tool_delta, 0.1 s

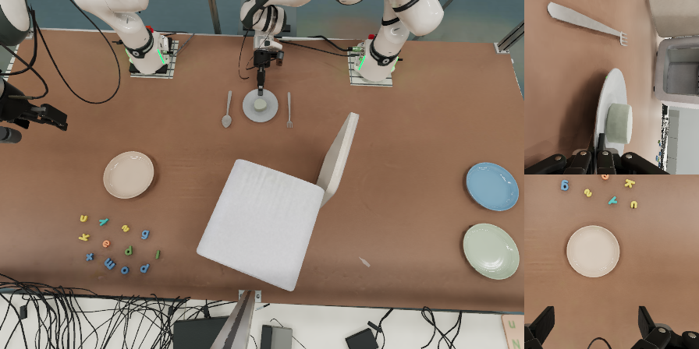R -545 597 327, -8 99 9, -100 -8 3, 89. L -6 1002 720, -6 45 -89, -3 -89 -45, 5. Camera 1030, 0 95 32, 100 0 0

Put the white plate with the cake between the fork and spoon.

L503499501500500500516
